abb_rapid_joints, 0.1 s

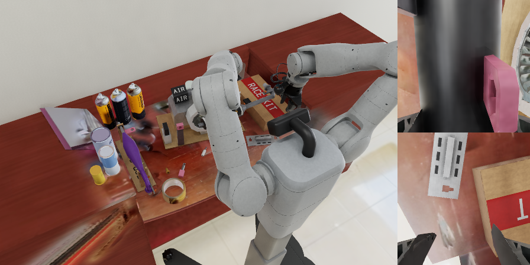R joints -91 57 94 -127 72 33 46, 320 -251 209, 14 -3 -99, 96 -24 14, 50. L joints 123 89 -124 -92 90 -32 56, 391 11 209, -1 -1 -100, 100 -3 0, 48. Camera -363 525 1178, 57 -31 -76, -48 -88 0
T_ROB_R: MoveAbsJ [-90.9,57.1,94.4,-126.6,72.1,32.7,46.4], vmax, fine, tool0;
T_ROB_R: g_MoveTo 50.5;
T_ROB_L: MoveAbsJ [122.6,89.5,-124.1,-91.7,89.6,-32.1,56.0], vmax, fine, tool0;
T_ROB_L: g_MoveTo 47.9;

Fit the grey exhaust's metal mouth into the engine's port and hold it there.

T_ROB_R: g_MoveTo 51.0;
T_ROB_L: MoveAbsJ [118.8,87.1,-121.1,-88.2,93.8,-30.4,64.3], vmax, fine, tool0;
T_ROB_L: g_MoveTo 4.0;
